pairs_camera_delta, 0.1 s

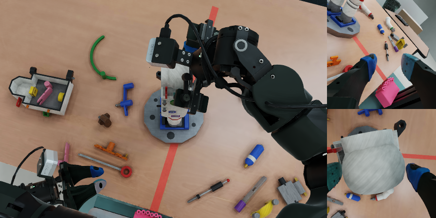R 39 -69 684, -33 5 94, 20 -97 12, 82. L -139 151 778, 95 -26 18, 29 50 -82, 30. Camera 912, 0 -31 -95

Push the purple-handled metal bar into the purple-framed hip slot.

R: position x=+1 y=-1 z=-3 rotation rx=+0.4 ry=-0.6 rz=+0.3 grip=+1 | L: position x=+0 y=+0 z=+0 rotation rx=+0.1 ry=+0.0 rz=+0.0 grip=-1
